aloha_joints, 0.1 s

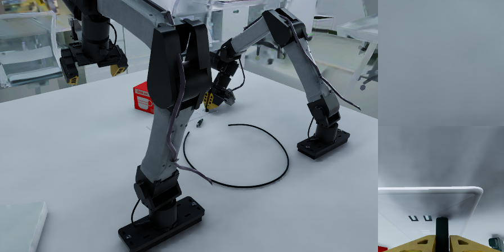R joints 6 128 90 -48 -35 98, 417 -164 27, 0 59 -81, -100 0 0, 7. L joints 7 72 87 -76 8 10, 277 324 299, 51 -6 -86, -9 -100 2, 89. Camera -492 598 589, 71 -52 -48, -59 -81 0
[0.129, 1.255, 1.523, -1.324, 0.132, 0.178, 0.95, 0.108, 2.236, 1.573, -0.829, -0.617, 1.704, 0.08]

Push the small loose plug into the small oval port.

[0.036, 1.196, 1.378, -1.209, 0.151, 0.149, 0.87, 0.111, 2.229, 1.587, -0.848, -0.610, 1.706, 0.42]
